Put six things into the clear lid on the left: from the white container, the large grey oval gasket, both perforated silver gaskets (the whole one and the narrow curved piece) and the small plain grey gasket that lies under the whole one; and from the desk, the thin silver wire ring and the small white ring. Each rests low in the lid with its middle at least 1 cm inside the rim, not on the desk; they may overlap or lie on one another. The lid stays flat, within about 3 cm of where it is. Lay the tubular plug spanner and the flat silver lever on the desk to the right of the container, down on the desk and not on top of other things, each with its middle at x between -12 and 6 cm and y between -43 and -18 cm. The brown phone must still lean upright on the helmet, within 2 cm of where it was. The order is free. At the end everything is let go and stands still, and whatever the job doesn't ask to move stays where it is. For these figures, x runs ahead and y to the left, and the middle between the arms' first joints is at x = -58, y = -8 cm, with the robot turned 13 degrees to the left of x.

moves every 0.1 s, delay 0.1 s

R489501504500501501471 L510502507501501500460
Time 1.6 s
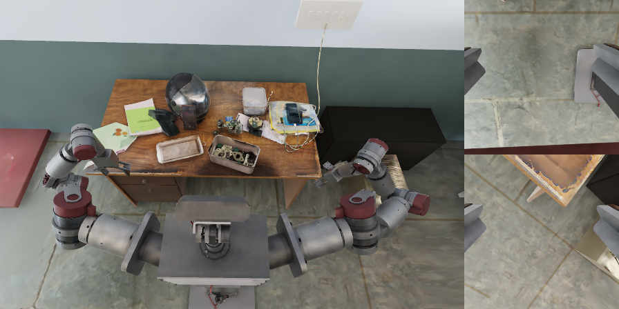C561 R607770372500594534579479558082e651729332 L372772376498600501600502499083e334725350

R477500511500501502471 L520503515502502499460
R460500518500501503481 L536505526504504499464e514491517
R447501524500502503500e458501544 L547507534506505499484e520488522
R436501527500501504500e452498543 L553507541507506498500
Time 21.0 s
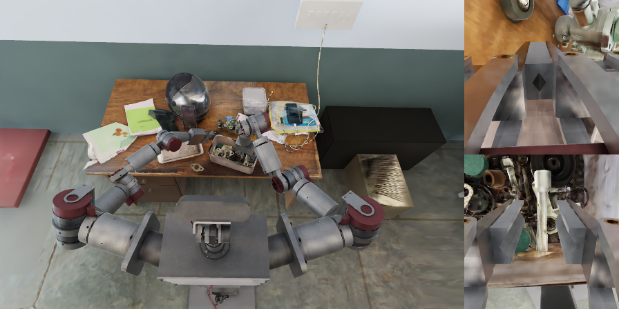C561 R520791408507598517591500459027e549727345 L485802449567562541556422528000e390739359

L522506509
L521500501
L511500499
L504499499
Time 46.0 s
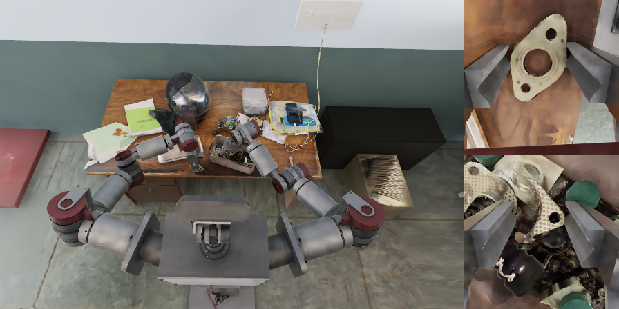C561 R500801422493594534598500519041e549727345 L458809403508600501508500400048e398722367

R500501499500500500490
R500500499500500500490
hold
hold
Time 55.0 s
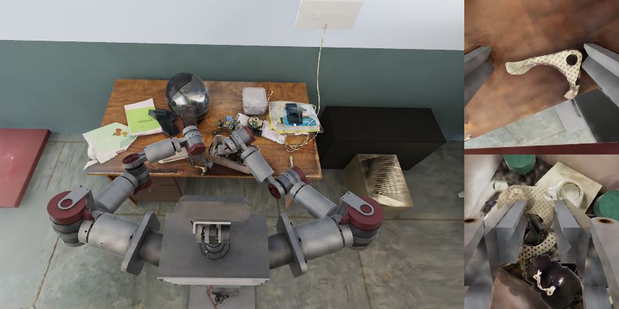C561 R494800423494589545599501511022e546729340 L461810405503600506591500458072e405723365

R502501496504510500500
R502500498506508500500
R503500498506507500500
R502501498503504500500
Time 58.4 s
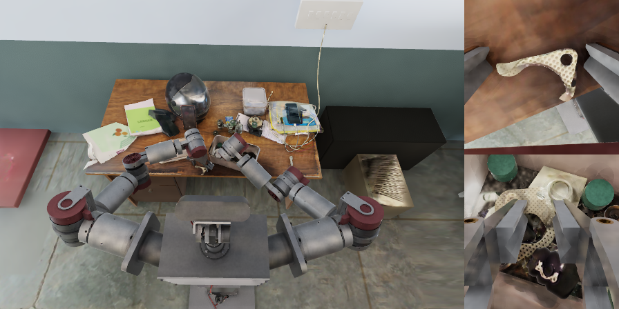C561 R495798421502585553600500496022e545732339 L462812404502600507590501457074e406723365

L500500500
L499499499
L500499499
L500499500500500500494
L500498500500500500494
L499498500500500500482
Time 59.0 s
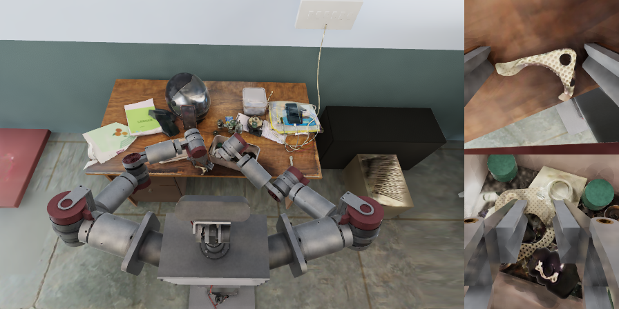C561 R495798421502585553600500496022e545732339 L463811404503600507590501457071e406723365

L500499500500500500485
L500500500500500500490
L500500499500500500492
L499500499500500500492
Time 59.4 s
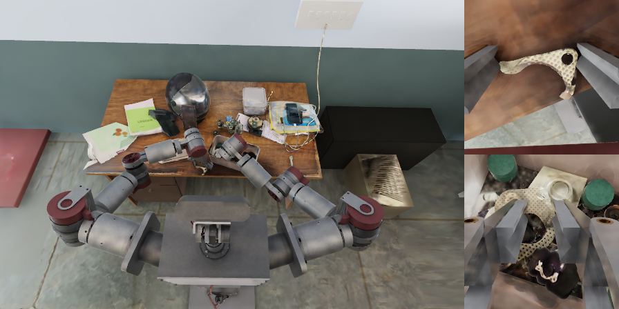C561 R495798421502585553600500496022e545732339 L463811404503600507590500457063e406722365

L499501500500500500492
hold
hold
R497501503499497500539
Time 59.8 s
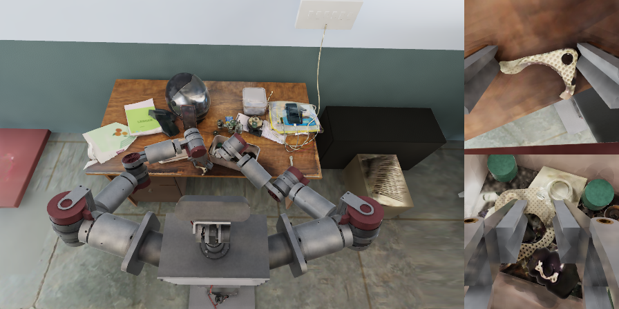C561 R495798421502585553600500496022e546732339 L463811404503600507590500457063e405722365

R493502506498493500539
R492503508497492500526
R492503509497492501508
R495504506498495501500
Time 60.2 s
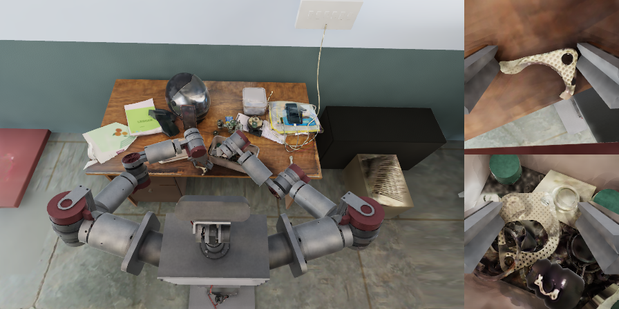C561 R493800423497587549600500506059e546730341 L463811404503600507590500457063e405722365

R498506503
R499503501
hold
hold
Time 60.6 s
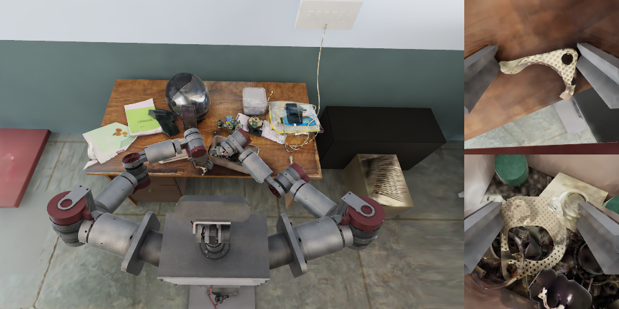C561 R492802425495588548600501509060e546729342 L463811404503600507590500457063e405722365

hold
R499499500500499500500
R498499500
R499499500501499500500
R498499500
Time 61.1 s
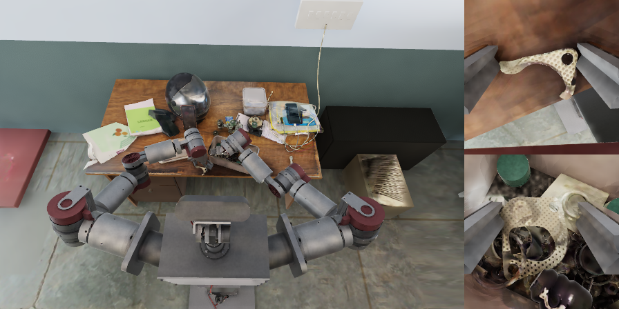C561 R492801425494587548600501510060e546729342 L463811404503600507590500457063e405722365

R497500499501499500500
R498500499
R498500500501500500500
R498500500502500500500
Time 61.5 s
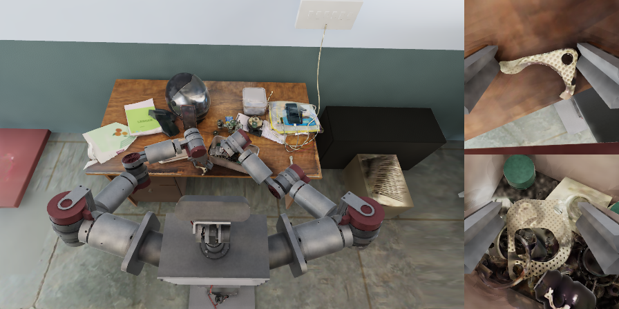C561 R491801425494587549599501511060e546729341 L463811404503600507590500457063e405722365

hold
R499502499
R499502499
R499502499
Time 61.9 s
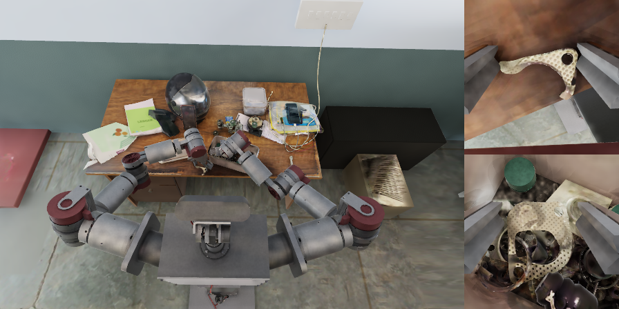C561 R490801425494586551599501510060e546730340 L463811404503600507590500457063e405722365

R500502500
R500502500
R500502499
R500502499
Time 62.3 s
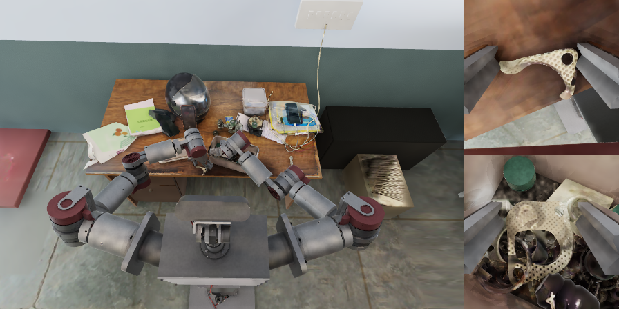C561 R490802425494586551599501511060e546730340 L463811404503600507590500457063e405722365

R500500500
R500500500
R500500499
hold
R500500500500500500496
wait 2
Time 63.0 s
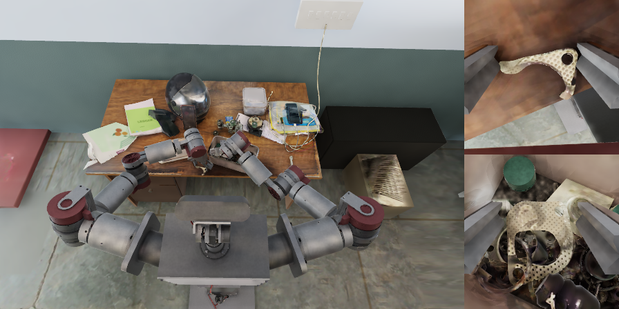C561 R490802425494586551599501511059e546730340 L463811404503600507590500457063e405722365

hold
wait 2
R500500499500500500487
R500500499500500500487
R500501500500500500492
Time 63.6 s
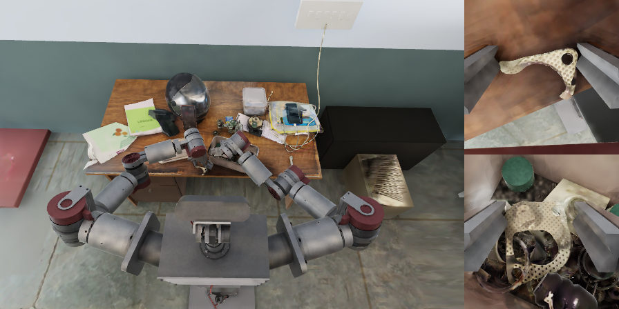C561 R491801425494585552599500510052e546730340 L463811404503600507590500457063e405722365

hold
hold
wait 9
R500497499 L499490501
R499493499 L497481502
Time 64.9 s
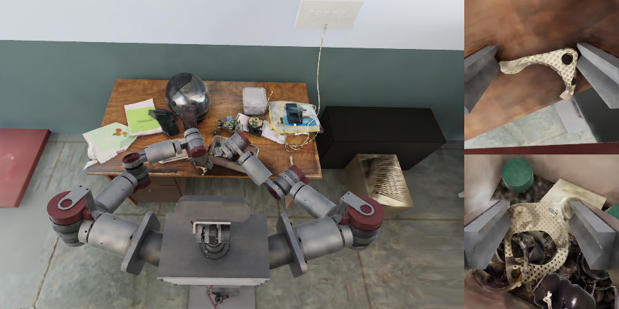C561 R490801425494585552599500511048e546730340 L462810404502600507590501457063e404721366

R498493497498501501500 L486475514501493500490
R498494496496501503500 L475473524502486500490
R498497498497501502513 L469484530504478500490
R500501499499501501513 L468495531505472499490
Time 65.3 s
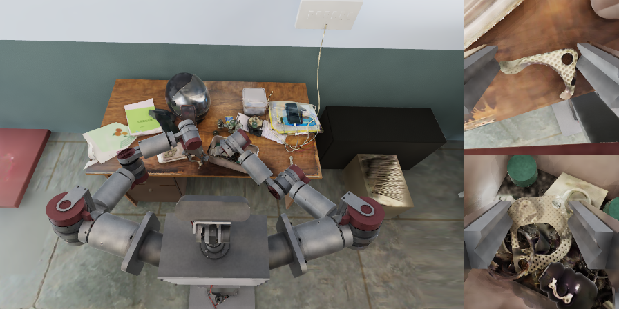C561 R490800423493587548600503509049e545729341 L455801411501600509596502472063e401718368

R499502499500500501509 L467499530504471499490
R499502501 L467500530504471500490
R500502500 L467507531504477500490
L466514531503484500490
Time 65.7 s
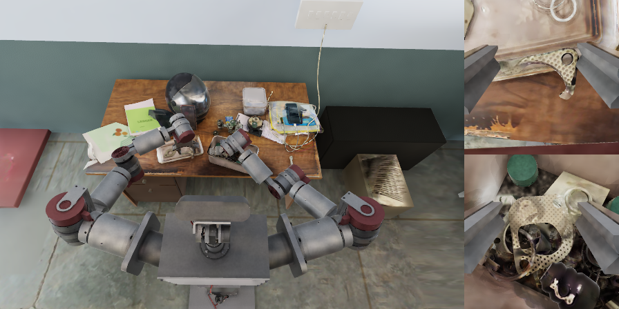C561 R490800424492587548600504509059e546729341 L442801424497599515599501514063e396718369

L476517520501492500490
L488516510
L496510504500499500514
L500503500500499500511
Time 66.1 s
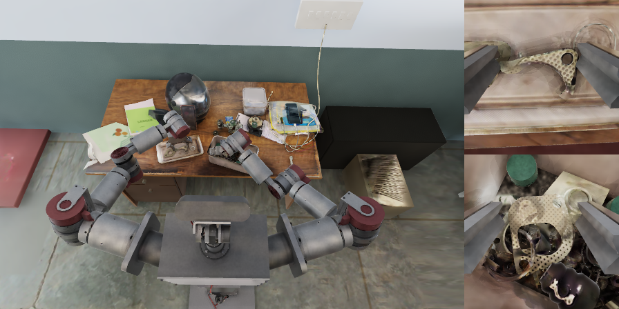C561 R490800424492587548600504509059e546729341 L432807433495599516597501526065e396719369

L501500499500500500508
hold
hold
hold
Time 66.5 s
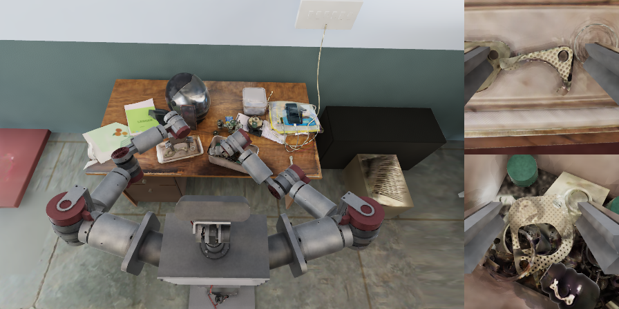C561 R490800424492587548600504509059e546729341 L433807433495599516597501525073e396719369

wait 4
R500501501499499499500
hold
R500500500
R500500500
hold
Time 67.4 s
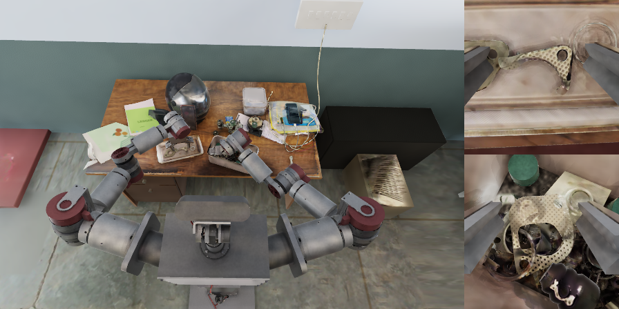C561 R489800424492588548599504510060e545728341 L433807433495599516597501525073e396719369

hold
hold
hold
hold
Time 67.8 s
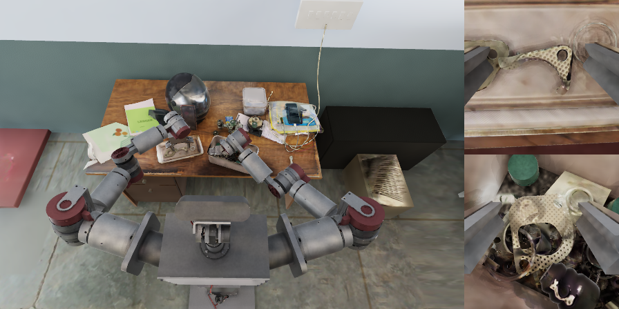C561 R489800424492588547599503510060e545728341 L433807433495599516597501525073e396719369

R500498500
R500497500
R500497499500500500465
R500497498501500500465
R500499498501500500477
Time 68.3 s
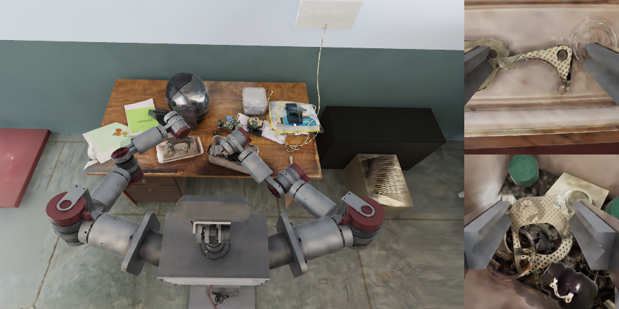C561 R489799424492587548599504509030e545728341 L433807433495599516597501525073e396719369

R500501499500500499495
R500501500
hold
hold
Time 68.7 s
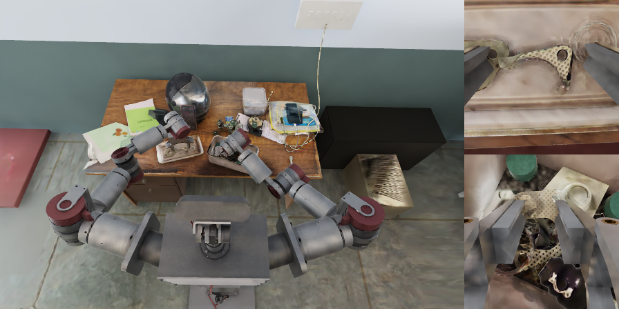C561 R490800423493588547600503509025e545729341 L433807433495599516597501525073e396719369

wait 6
R500501500
hold
R500502500
R500502500
R500502500
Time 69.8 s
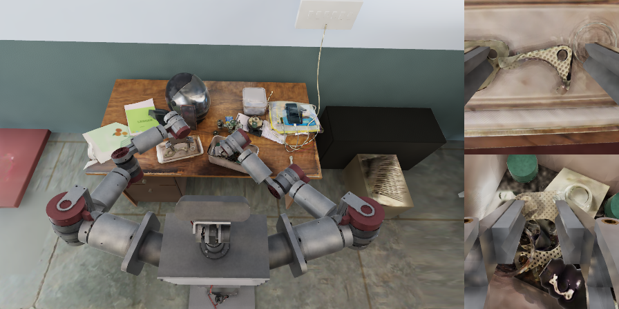C561 R490800423493588548600503509025e545729341 L433807433495599516597501525073e396719369

R500502500
R501503500
R500500500
R500500500
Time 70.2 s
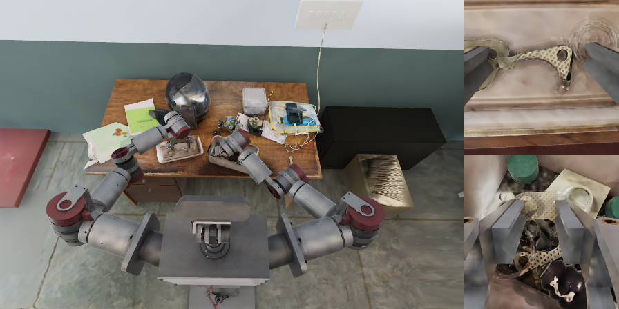C561 R489800423493587548600503509025e545729341 L433807433495599516597501525073e396719369

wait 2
R501501501
R503501502
R503501503
R503501503
R503500502500500500538
R502500502500500500538
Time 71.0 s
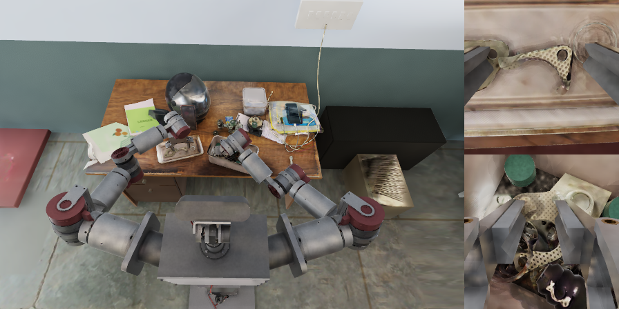C561 R490800424493587548599503510031e546729341 L433807433495599516597501525073e396719369

R501500501500500500525
R500499501500500500507
hold
R500501501
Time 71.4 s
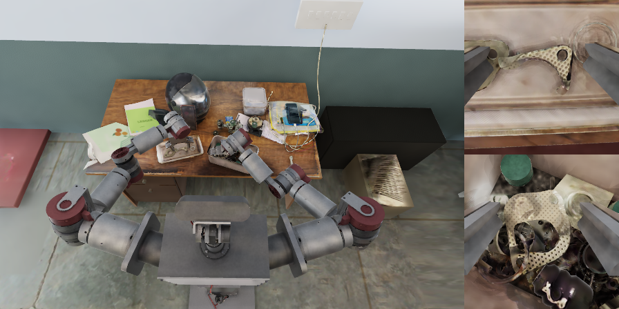C561 R491801424493588548600503509062e546729341 L433807433495599516597501525073e396719369

hold
hold
hold
hold
R500498499501500500483
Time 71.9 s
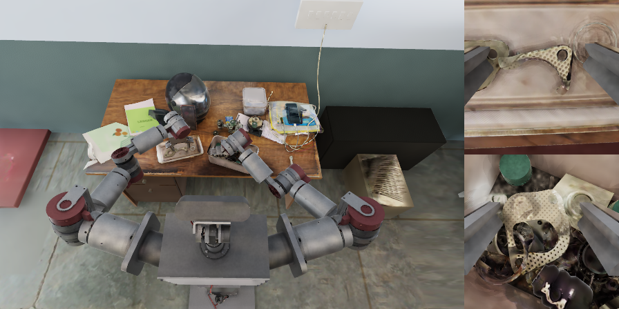C561 R491801424493588548600502509062e546729341 L433807433495599516597501525073e396719369

R499496498502500499483
R499499498501500499489
hold
hold
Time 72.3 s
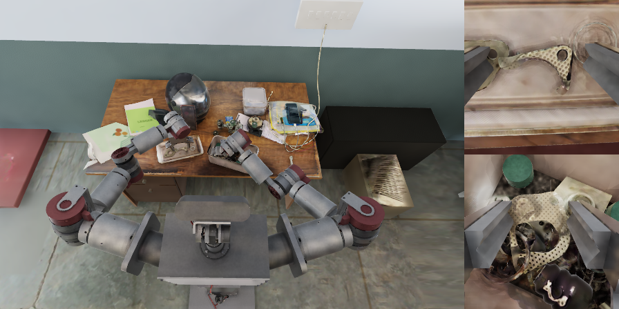C561 R491800424494587549600502510046e546730341 L433807433495599516597501525073e396719369

R500501500
R501502501
R502502501
R503501501
R503501501
R502502500
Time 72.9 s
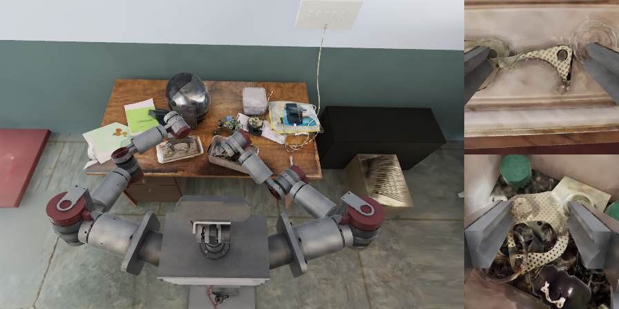C561 R491800424494587549600502510046e546730341 L433807433495599516597501525073e396719369

hold
hold
R500496501
R500491500
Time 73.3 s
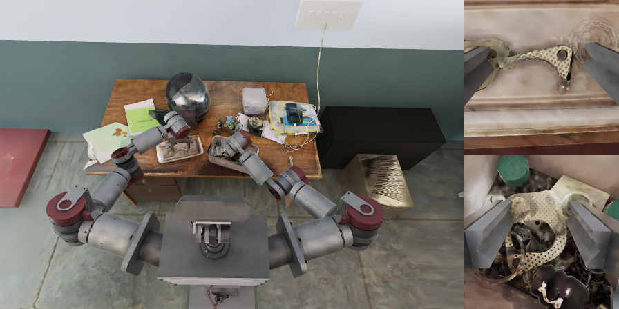C561 R492801424494587549600502510046e546731341 L433807433495599516597501525073e396719369

R500493500
R500499501
R500501500
R500502500
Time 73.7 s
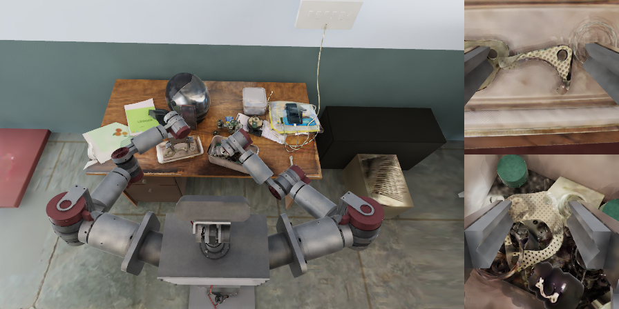C561 R492799424494587549600501510046e546730341 L433807433495599516597501525073e396719369

R500500500
R500500500
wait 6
R499500500
R498499500499500501500
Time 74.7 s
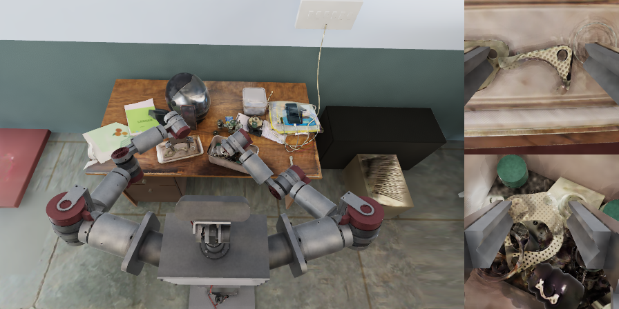C561 R492800424494587549600501510046e546730341 L433807433495599516597501525073e396719369

R498498500
R499499501499500501500
R498500501498500500500
R498500501
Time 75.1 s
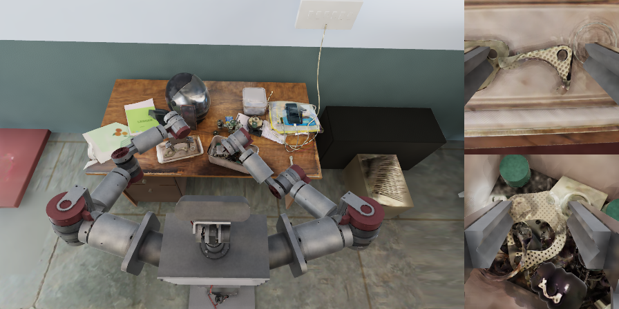C561 R492800424493588547600503509046e546729341 L433807433495599516597501525073e396719369

R497500501499500501500
R497501501
R499502501499500500517
R499502500499500500517
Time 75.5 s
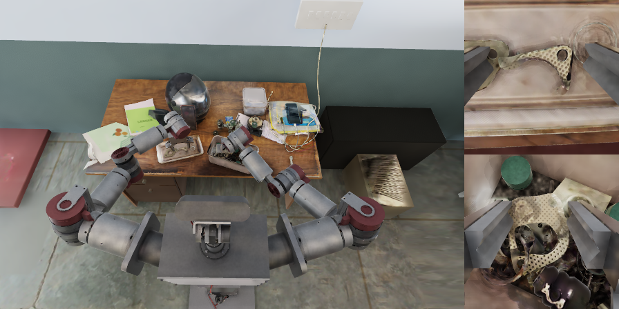C561 R491800425492588546600504509048e545727341 L433807433495599516597501525073e396719369

R499501500500500500511
R500501500
R500502500
R500502500
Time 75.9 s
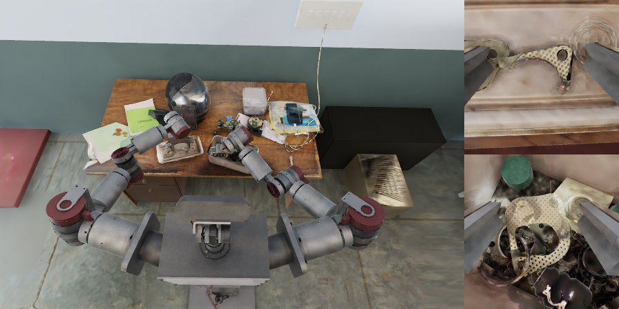C561 R491800425492588546600504509062e544726341 L433807433495599516597501525073e396719369

R500502499
R500502499
hold
R500502500
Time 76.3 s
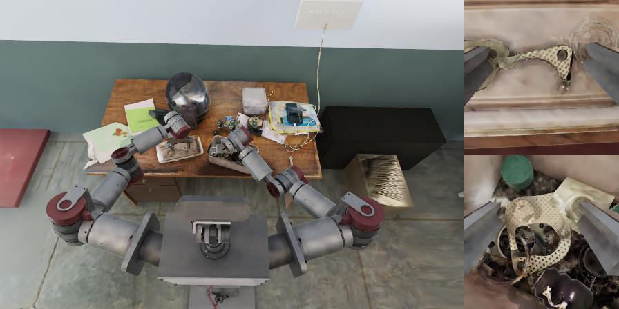C561 R491801425492588546599504509062e544726341 L433807433495599516597501525073e396719369

R499502500
R500502499
R500502499
R500502499
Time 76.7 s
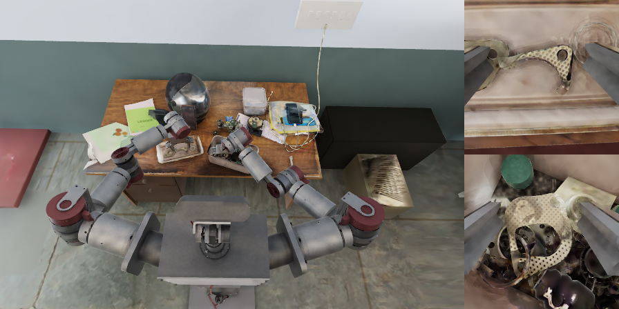C561 R490801425492588546599504509062e544727341 L433807433495599516597501525073e396719369

R500502499
R500502499
hold
R500501499
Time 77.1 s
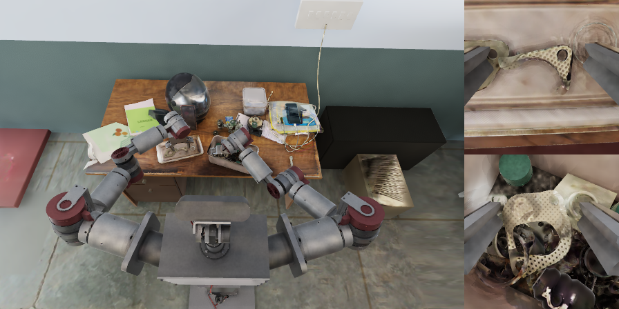C561 R491802425492588546599504509062e544727340 L433807433495599516597501525073e396719369

R500502499
R500503499
hold
R500502500
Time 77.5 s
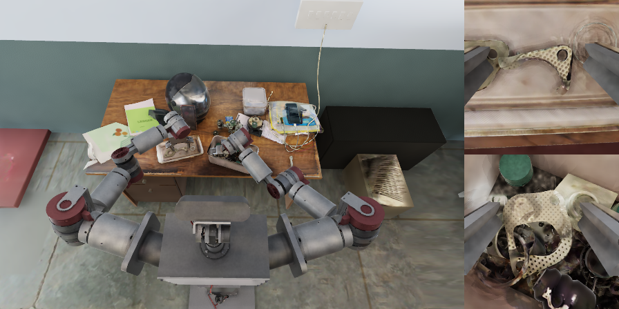C561 R491802425492588547599504509063e544727340 L433807433495599516597501525073e396719369

R500500500
R500500500
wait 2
R500494501500498500494
R499487502500495500494
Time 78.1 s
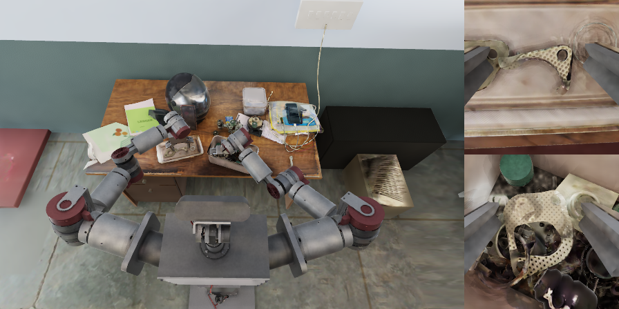C561 R490802425492588547599504510063e544727341 L433807433495599516597501525073e396719369

R497490503500490499500
R497497504500485498500
R497499505499483499500
R497500505499483499500
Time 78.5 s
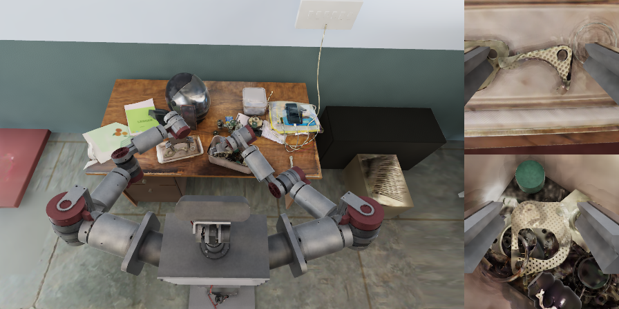C561 R489799426486589544596501529059e546728342 L433807433495599516597501525073e396719369

R498500505500485499500
R498500504499485499500
R499505503499490499500
R499508503499495499500
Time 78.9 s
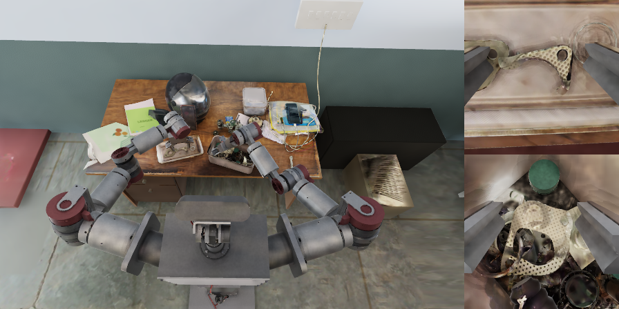C561 R488800427478590538586500551059e549728345 L433807433495599516597501525073e396719369

R500505502
hold
hold
hold
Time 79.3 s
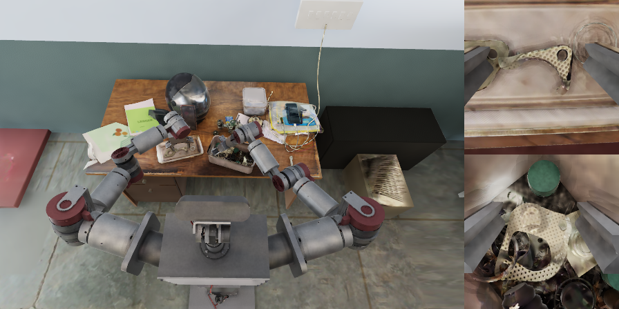C561 R487802427477590536584500554058e550726347 L433807433495599516597501525073e396719369

hold
hold
R499501500
R498502500
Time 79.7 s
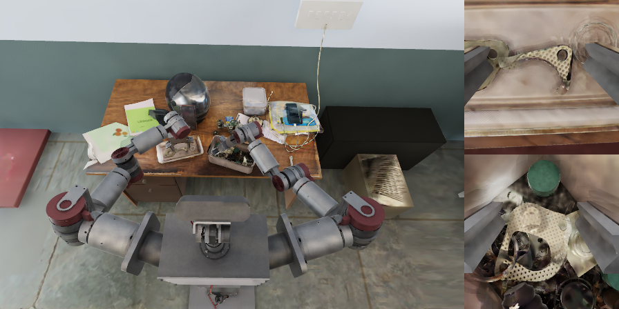C561 R488802428477590536584500554058e550726346 L433807433495599516597501525073e396719369

R499501500
R500501501
R499502500
R499502500
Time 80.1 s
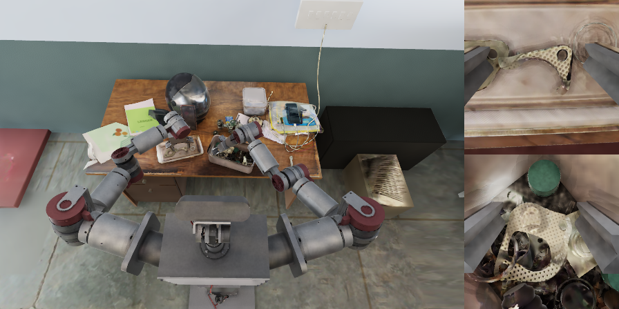C561 R487802428477590537585500553058e549725346 L433807433495599516597501525073e396719369

R500502500
R500500500
hold
hold
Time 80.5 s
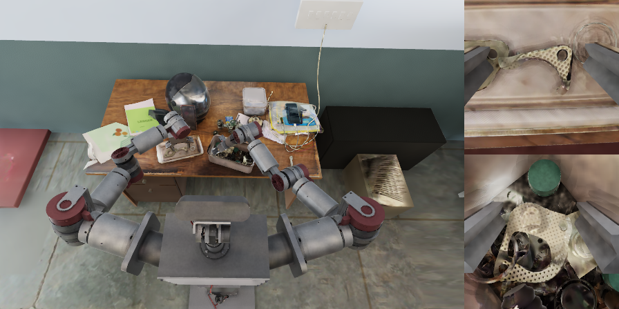C561 R487802428477590537584500553058e549724346 L433807433495599516597501525073e396719369

hold
R499501500500502500500
R499501501500504501500
hold
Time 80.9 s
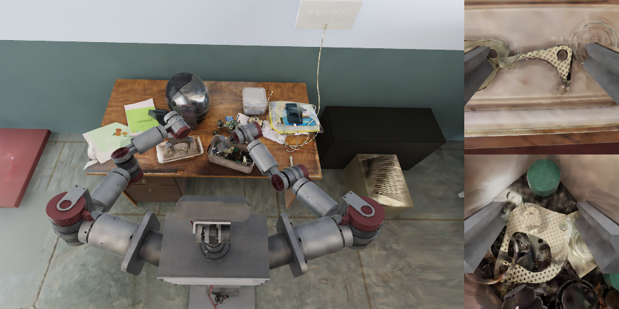C561 R487802428477590537585500552058e549724346 L433807433495599516597501525073e396719369

R499501500
R499502500
R500502500
hold
